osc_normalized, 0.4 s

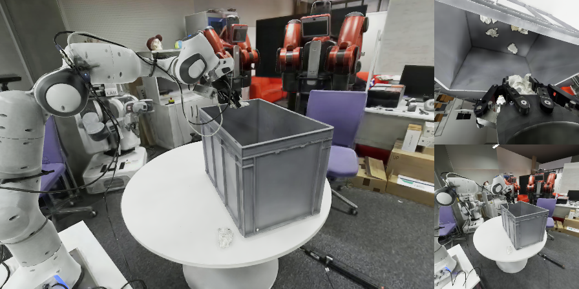R 798 -140 494, 55 -10 -83, 23 97 4, 53. Camera 57 -757 742, 64 65 -41, 68 -73 -7

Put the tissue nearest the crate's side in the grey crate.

[-0.001, 0.004, -0.005, 0.000, 0.000, 0.000, 0.64]
